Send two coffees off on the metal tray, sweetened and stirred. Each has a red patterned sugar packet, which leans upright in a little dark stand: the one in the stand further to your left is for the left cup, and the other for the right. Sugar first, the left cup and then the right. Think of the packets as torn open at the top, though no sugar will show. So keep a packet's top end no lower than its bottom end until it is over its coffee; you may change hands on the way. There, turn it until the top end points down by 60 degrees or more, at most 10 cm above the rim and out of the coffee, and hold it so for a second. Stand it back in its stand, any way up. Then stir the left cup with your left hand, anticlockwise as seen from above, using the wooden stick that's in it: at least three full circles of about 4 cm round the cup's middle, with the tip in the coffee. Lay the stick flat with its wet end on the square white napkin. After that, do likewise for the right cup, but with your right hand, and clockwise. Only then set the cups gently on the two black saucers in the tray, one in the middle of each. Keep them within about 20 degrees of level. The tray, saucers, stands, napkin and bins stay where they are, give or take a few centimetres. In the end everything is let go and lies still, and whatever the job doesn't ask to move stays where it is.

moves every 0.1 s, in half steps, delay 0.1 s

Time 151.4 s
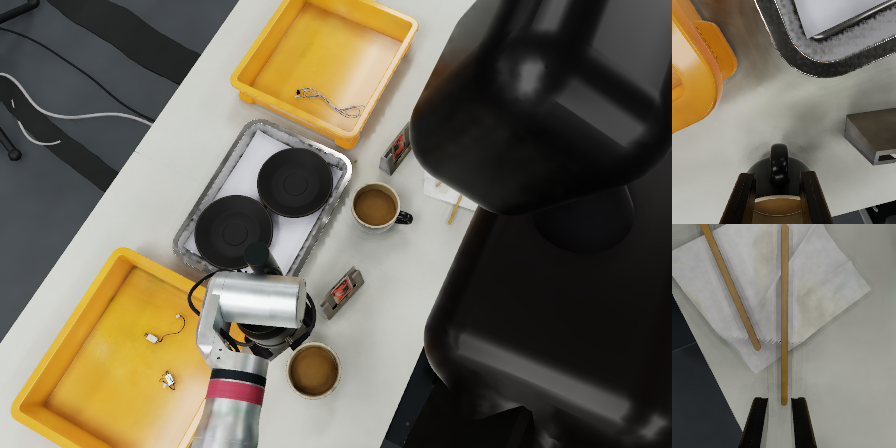C572 R581728370486598488434499575016e602606394 L481725269508599490580499560031e475645214

R504462507 L509548491
R502480504 L505530493
R502494504 L505516493
L503508496500502500469
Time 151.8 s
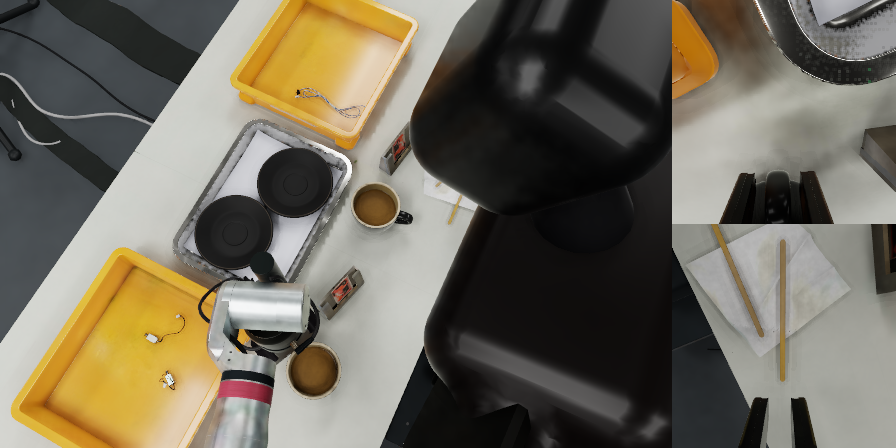C572 R581723370486598489434499575016e602600393 L482732268508599490580499560031e477648215

L503504496499502498469
L503502496499500498483
L503502496498500501484
L503502496498500501484
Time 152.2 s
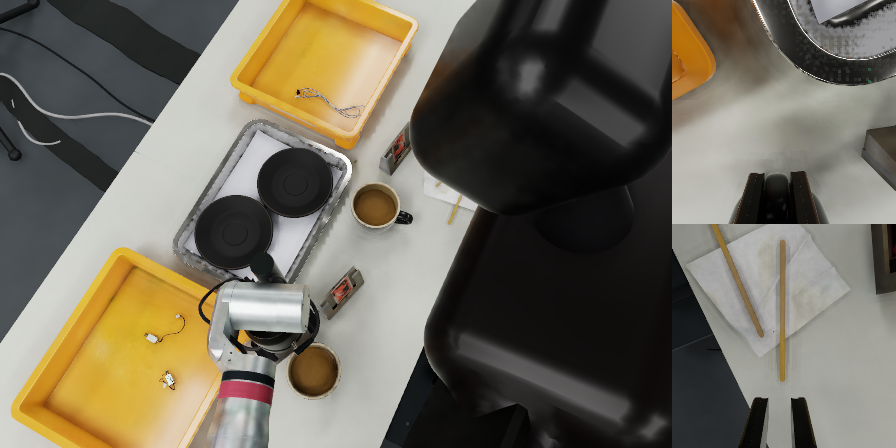C572 R581723370486598489434499575016e602600393 L482732268508599490580499560017e477648215

L503502496
L503502496
L503502496
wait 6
R491498491499508498516 L501494497
R480498483498518496516 L501484497
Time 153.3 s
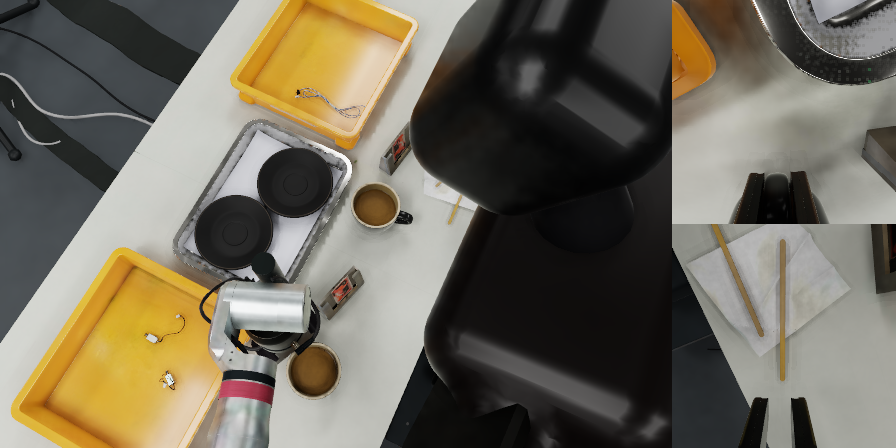C572 R581723370487599489436500577023e602601393 L482732268508599489580499559017e476648214

R459496463498534492508 L500464500
R442494449499546489500 L496448502
R429492435497548490500 L490436507503494501490
R428492434496550488500 L488430511501490502490
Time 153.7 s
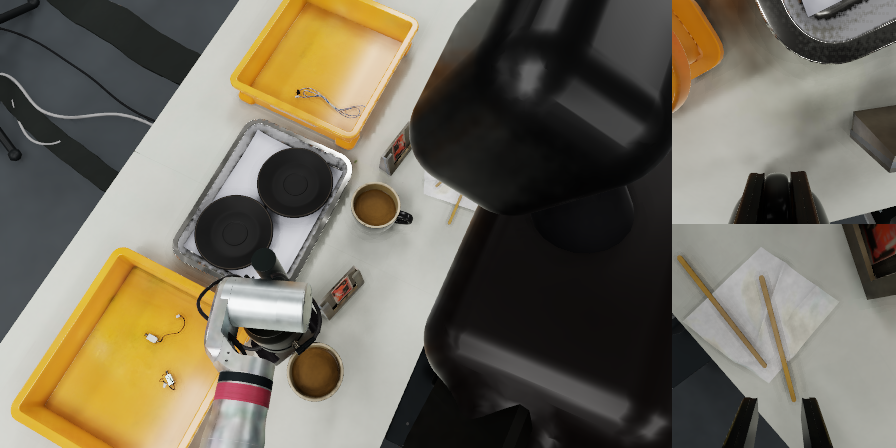C572 R572722361492599493464504593031e598606394 L483723268510599489579499561017e475645214

R427490432497548490500 L477438525501480502490
R427490432499544489500 L473450534501468502490
R429492431501540488500 L462468544501454502490
R426492430500536491500 L458482553502446499490
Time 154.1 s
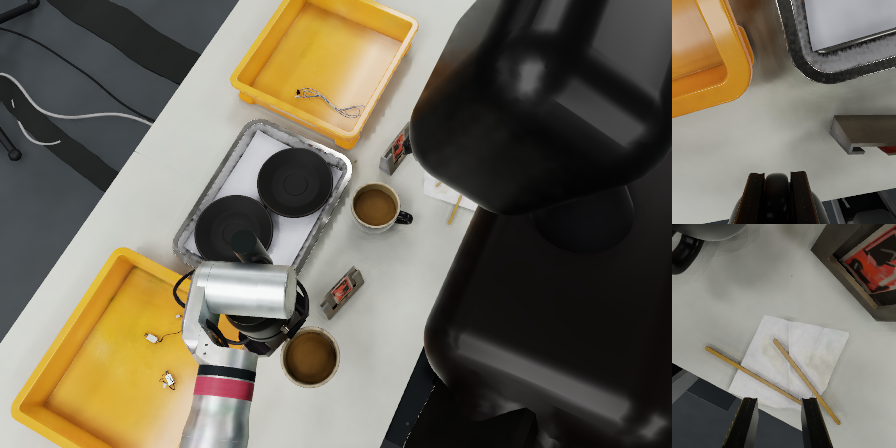C572 R558721349500600495500505600031e589621394 L478713274511599491563500578017e472642217

R427492427500532491500e436592476 L452492556500440500490
R428492429503532489500e431592466 L450496557501436502490
R435494430502528490500 L451496554503434501490
R437494434503522492500 L450496552503434501490
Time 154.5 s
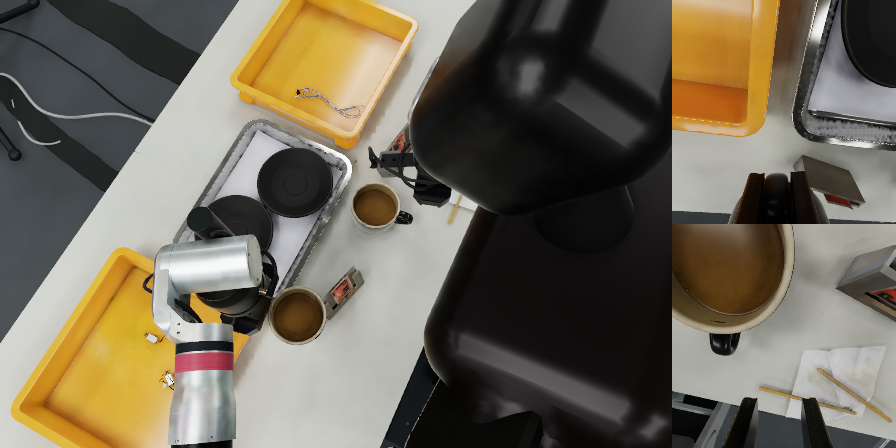C572 R546720337506600496522502597031e577636390 L469713283514599496526500597017e472644224

R453494452504516494500 L452496551500434500490
R467494465501508497500 L454496551501436502490
R484498486 L453496549503436501490
R493498495 L454496546503434501490
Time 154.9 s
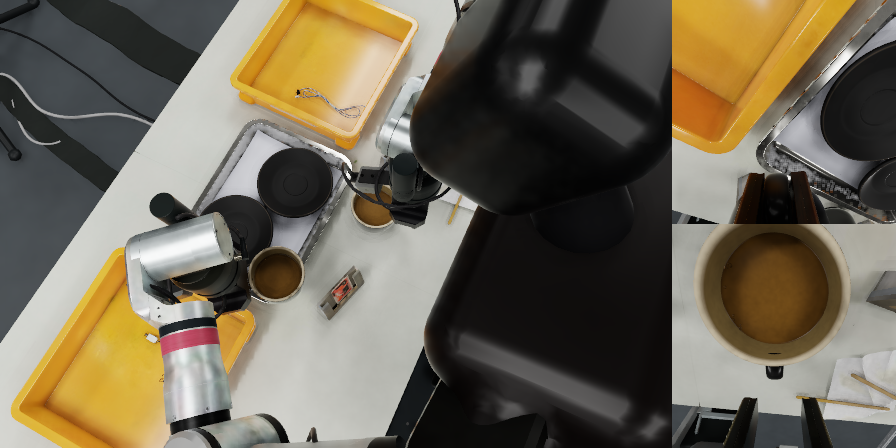C572 R538719328510599497532499595031e566644384 L458713294513599504471500596017e473645232

L455496543503434501490
L457494544503436501490
L460500541501440502490
L463504541503444501490
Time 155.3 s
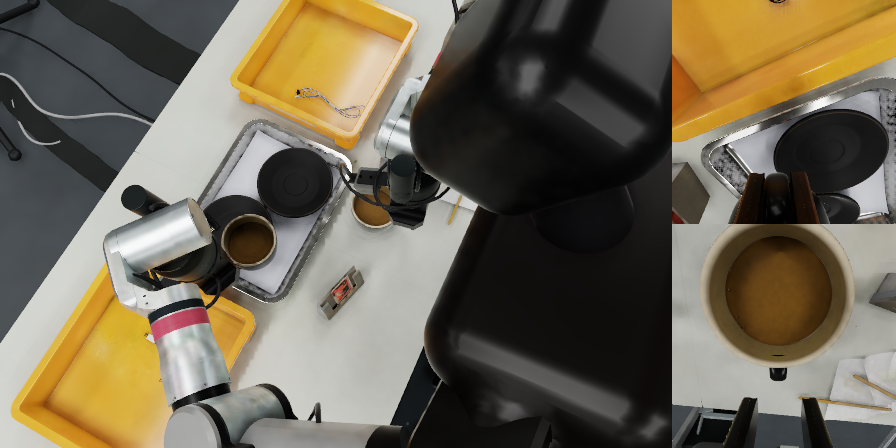C572 R538719328510599497532499595031e566644384 L449714302509599509429500571017e474645240

L473516534502456499490
L478526527502466499490
L488536520501478502490
L491538513501488502490
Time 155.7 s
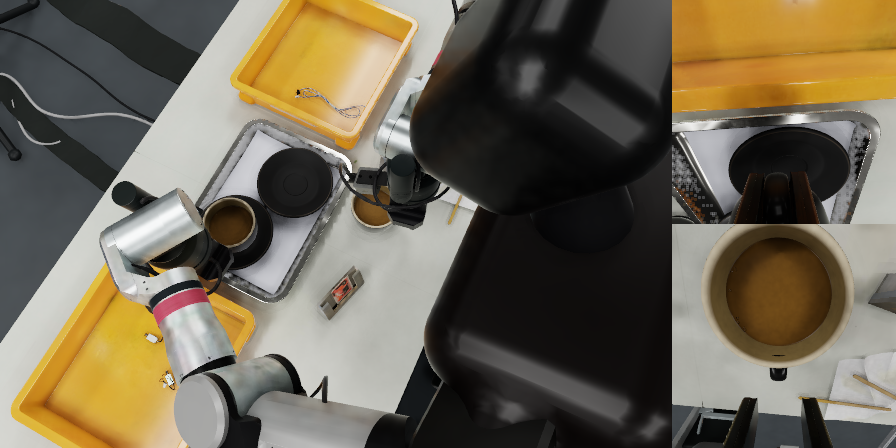C572 R538719328510599497532499595031e566644384 L445719307507599511414500551017e476645246

L497536508
L498534505
L498524505
L498514505
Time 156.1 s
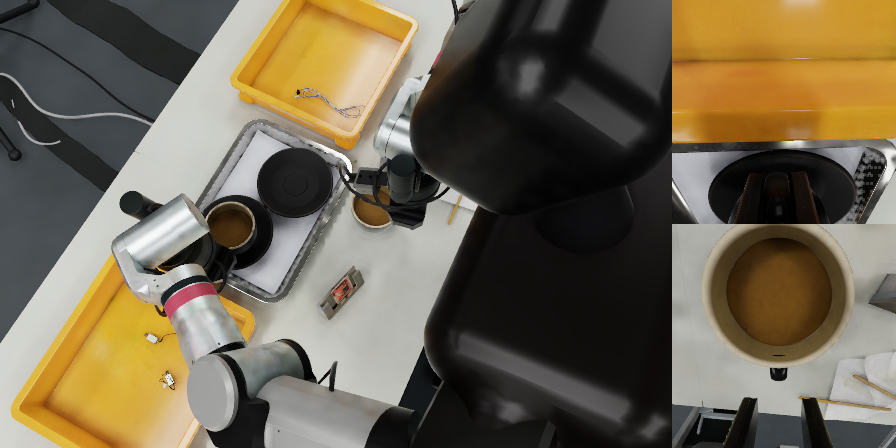C572 R538719328510599497532499595031e566644384 L444728307506599512412500548017e478646251

L500506504
hold
hold
hold
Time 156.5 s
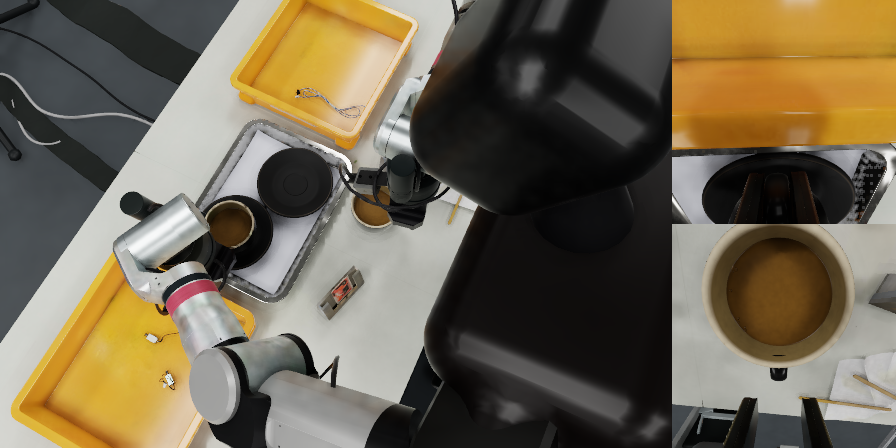C572 R538719328510599497532499595031e566645383 L444728308506599512412499548017e478646252

R501510497 L502502499500500500515
R501520497500502500500 L502502499500500500515
R504540495 L502498499500500500512
R507554496499504498500 L498492501
R510554497 L496470493
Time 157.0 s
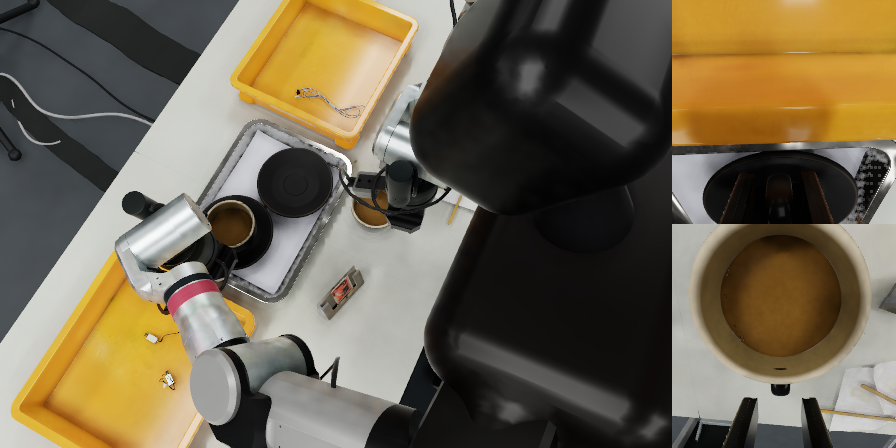C572 R537724327510599497534500594031e566647382 L445728308506599513412499548031e478646251

R508546498 L495448489
R505530497 L501440468
R504516498 L512438449
R502506499500500500469 L529458411500500500518
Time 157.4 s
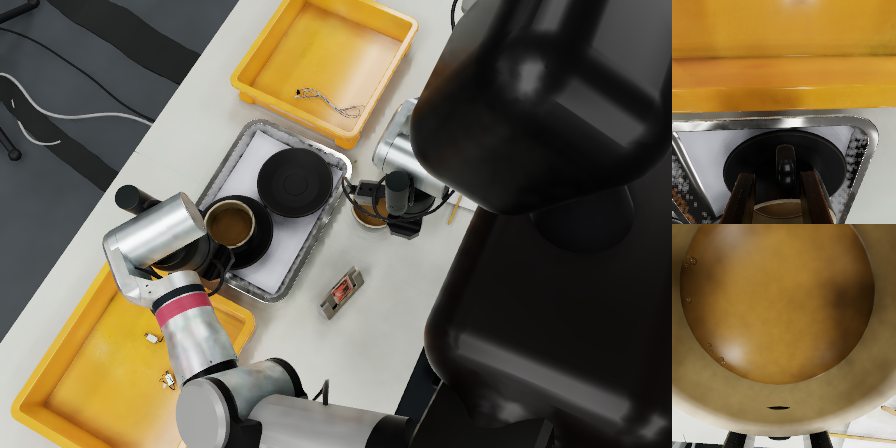C572 R538732327510599497535500594031e567650380 L446716303506599512412499548031e475646238

R502502499500500500469 L541472391500500500518
R502502499500500500484 L552484374497498499510
R503502501500500500484 L552482374
R502502499500500500484 L551484380e536494376
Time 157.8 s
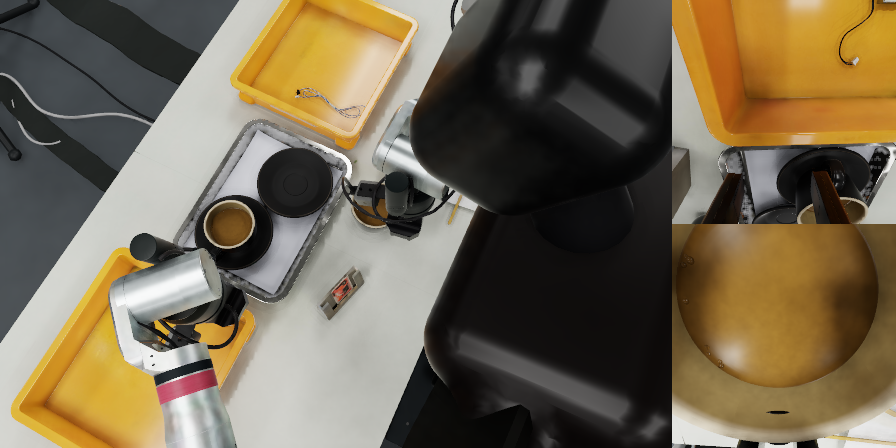C572 R538732327510599497534499594017e567650380 L455711283506599513412499548047e476647216

L547484386e540486385
L536490416
L524494441
L510496472
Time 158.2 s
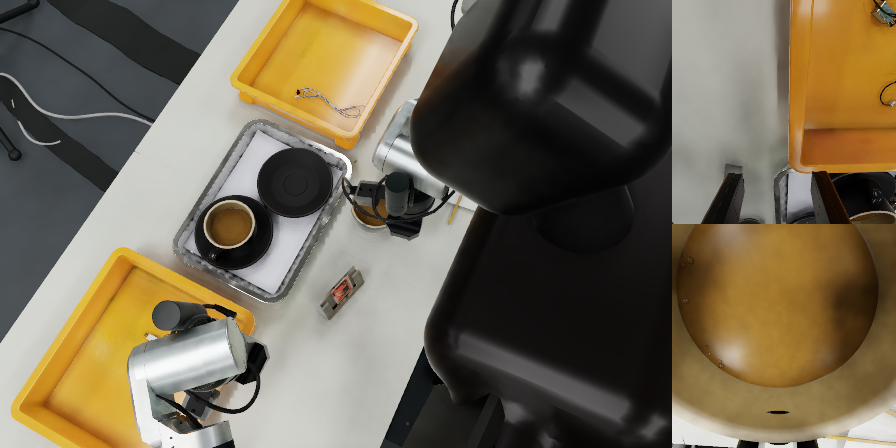C572 R538732327510599497534500594017e567650380 L464709263506599513412499548047e482644196

L502498490
hold
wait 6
R503492501
R503484501
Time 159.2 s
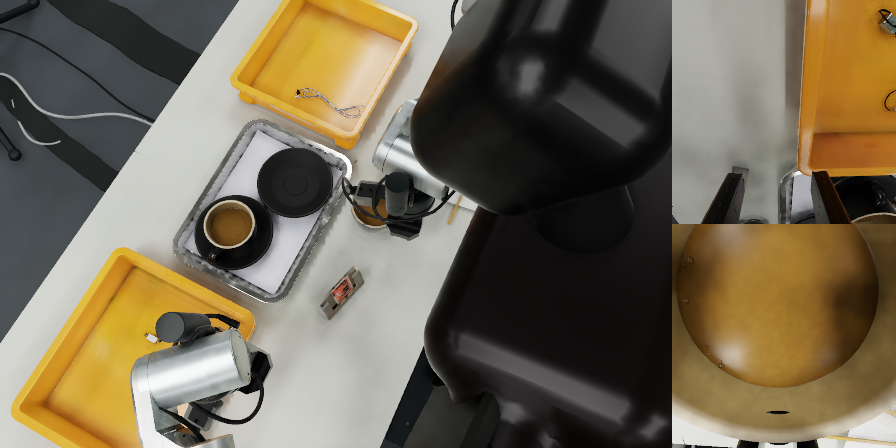C572 R539732327510599497534500594017e567650380 L464709262506599512412499547047e483643194

R499466503
R493452504
R478446514501492502490
R465448524501486502490
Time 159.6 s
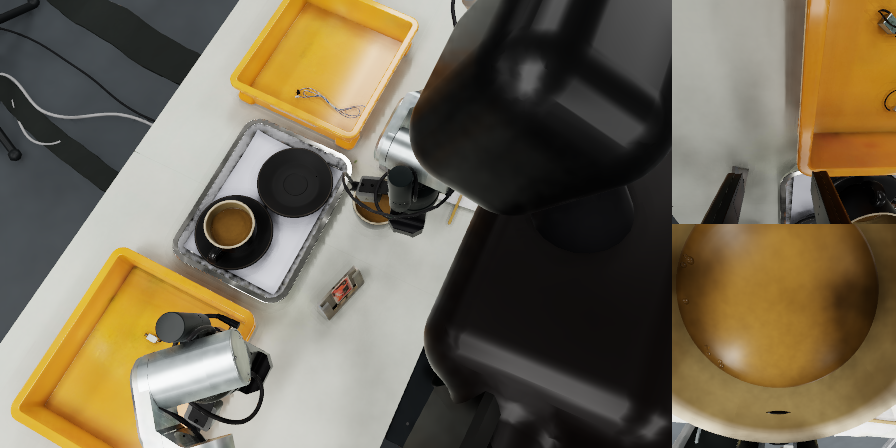C572 R539725327511599497533499594017e566647382 L464709262506599512412499547047e483643194

R441458539502478504490
R428468548501470502490
R407484563501464502490
R394496570500460504490e466484495
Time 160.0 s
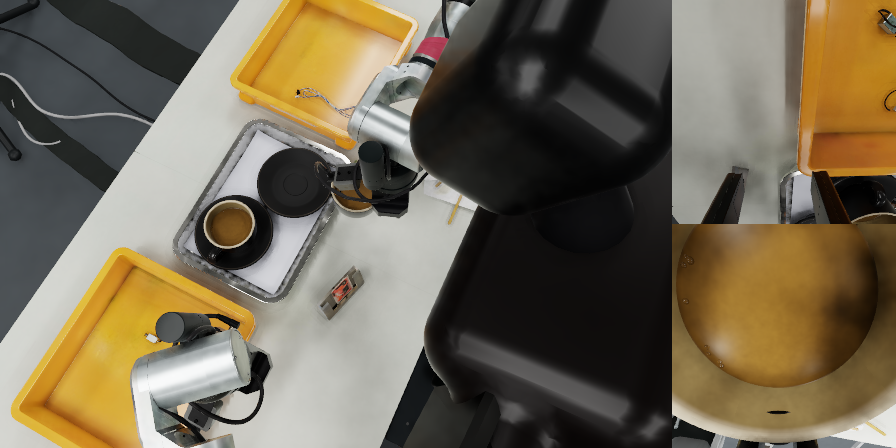C572 R527718335512599499513500599017e560641384 L464709262506599512412499547047e483643194

R394504570502462504490e464496487
R403508561500466500490
R417516549500472500490
R431522540499478503490
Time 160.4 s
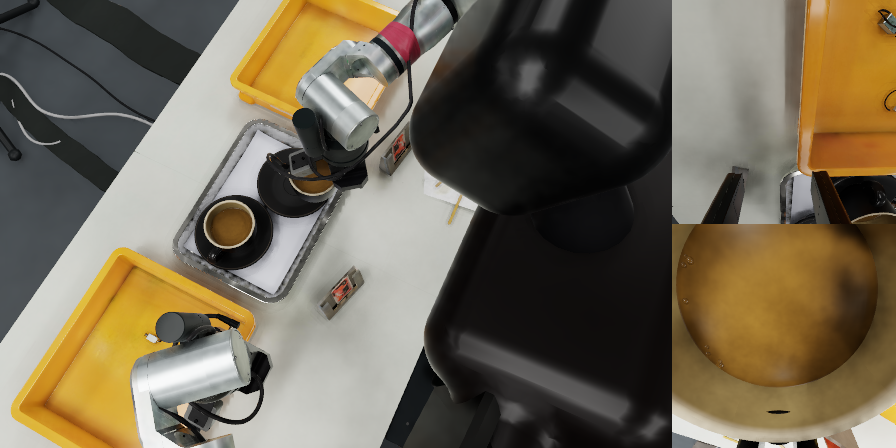C572 R505720350511599503482499598017e552639381 L464709262506599512412499547047e483643194

R457530522499484503490
R473532514501492502490
R488528504
R495520503
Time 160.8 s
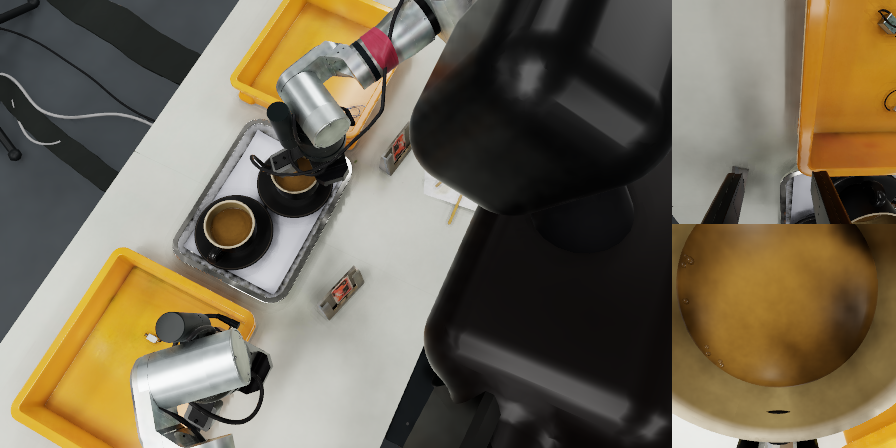C572 R500727354510599504474499597017e548640377 L464709262506599512412499547047e483643194

R498514501
R498508501
R498504501
hold
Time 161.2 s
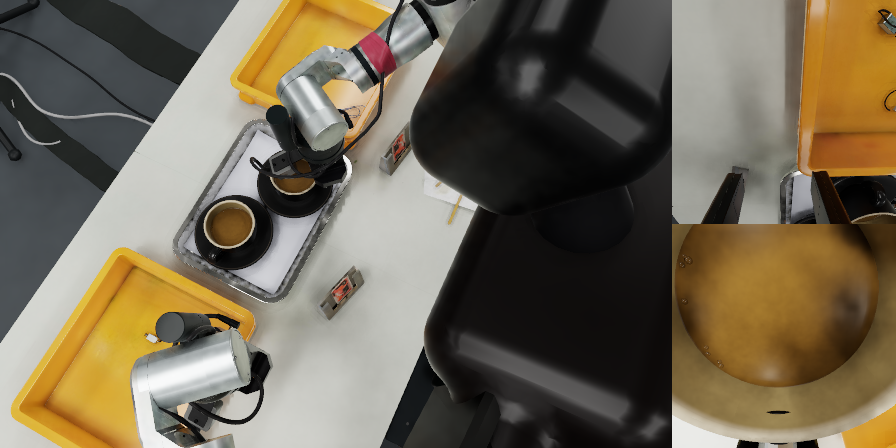C572 R499729354510599503474499597017e547641376 L464709262506599512412499547047e483643194

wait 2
R500502500500500500515
R500502500500500500515
R500502500500500500512
hold
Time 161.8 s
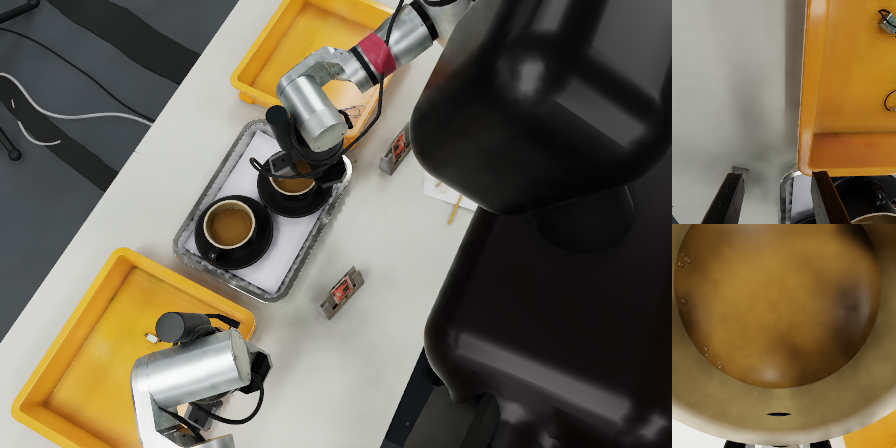C572 R499729354510599503474499597031e547641376 L464709262506599512412499547047e483643194

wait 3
R500496500
R500494500
R498472501
R496450502
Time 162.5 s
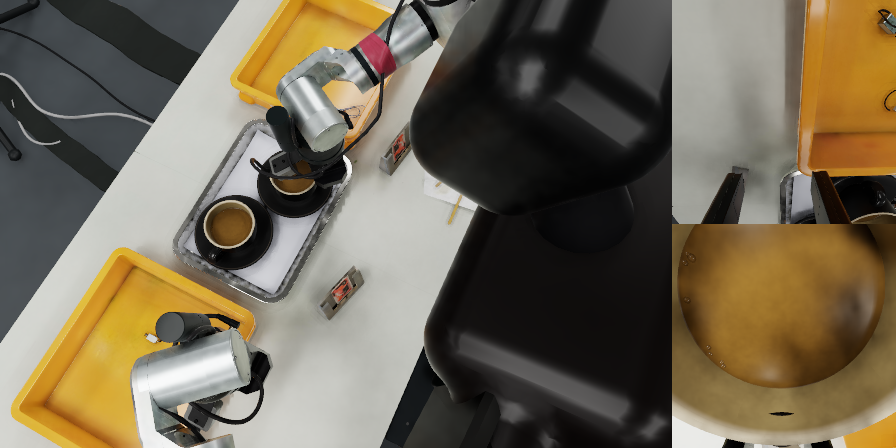C572 R500727353511599503474500597031e548640378 L464709262506599512412499547047e483643194

R508432512
R527428522
R554438540500502500518
R575450549500502500518
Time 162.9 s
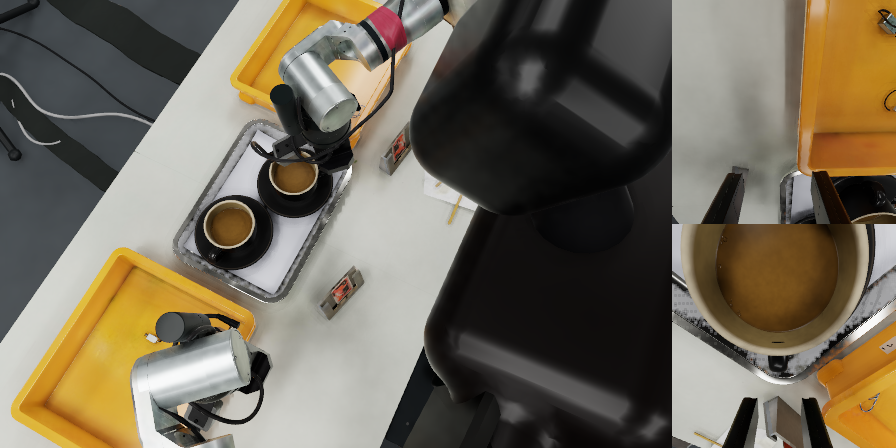C572 R505713357510599503474500597039e553634384 L464709262506599512412499547047e483643194

R567470544502502499509
R545480531e550484524
R521490514e527498509
R508496507
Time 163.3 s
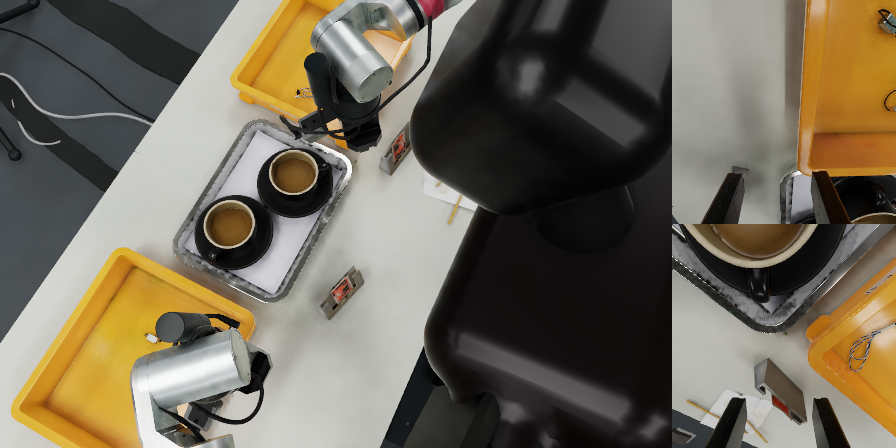C572 R515709363510599503475499597048e563629390 L464709262506599512412499547047e483643194

hold
hold
hold
hold
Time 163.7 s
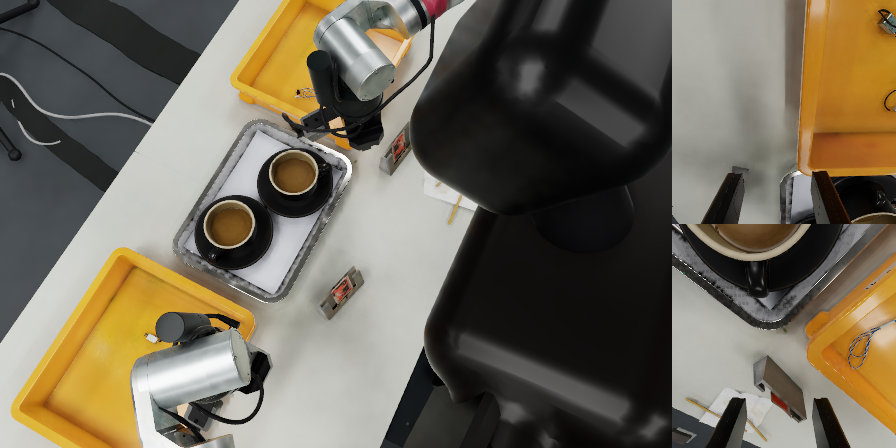C572 R515709363510599503475500597048e564629390 L464709262506599512412499547047e483643194

hold
hold
hold
hold
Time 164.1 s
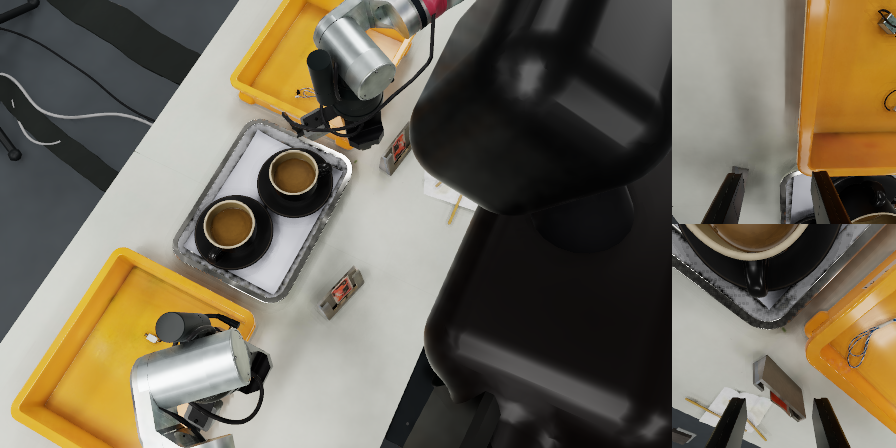C572 R515709364510599503475499597048e564629390 L464709262506599512412499547047e483643194

hold
hold
hold
hold
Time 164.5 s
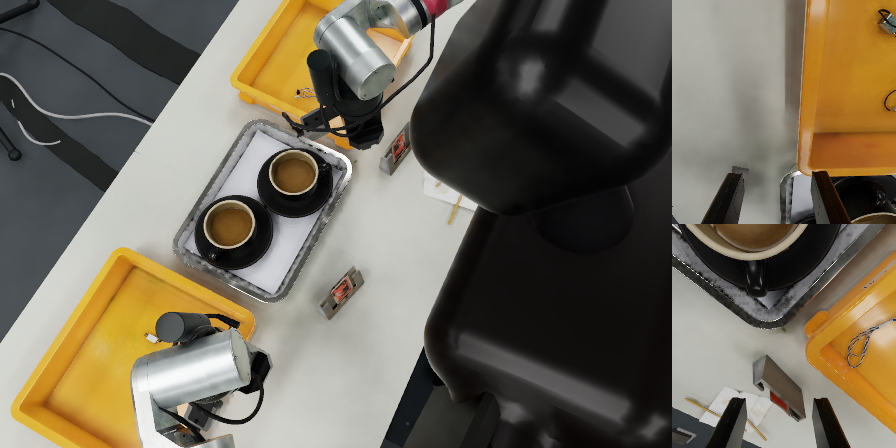C572 R515709364510599503475499597048e564629390 L464709262506599512412499547047e483643194

hold
hold
hold
hold
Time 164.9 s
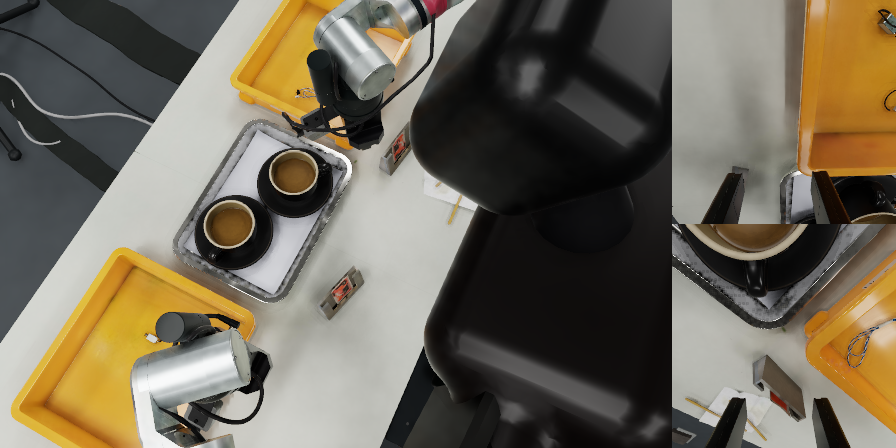C572 R515709364510599503475499597048e564629390 L464709262506599512412499547047e483643194

done
